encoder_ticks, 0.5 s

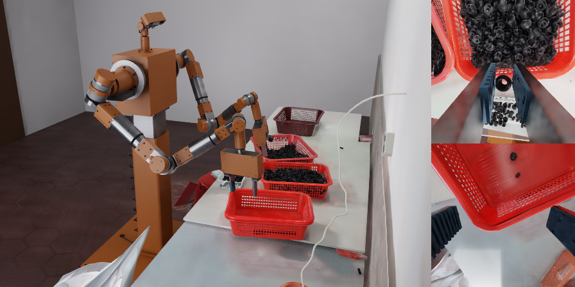R joints 149 -79 -111 -70 28 118 -60, 549 -266 189, 9 2 -100, 97 -21 8, 88. L joints -118 -110 122 -91 16 119 -35, 526 180 181, 21 13 -97, 12 -99 -11, 16. Camera 954 -1673 916, -33 88 -34, 94 35 0
3742,1145,789,1248,2362,3394,1369,88,708,794,3442,1008,2230,3400,1646,16

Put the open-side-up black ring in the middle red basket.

3744,1141,783,1252,2358,3393,1369,88,704,844,3384,1185,2155,3180,1680,12
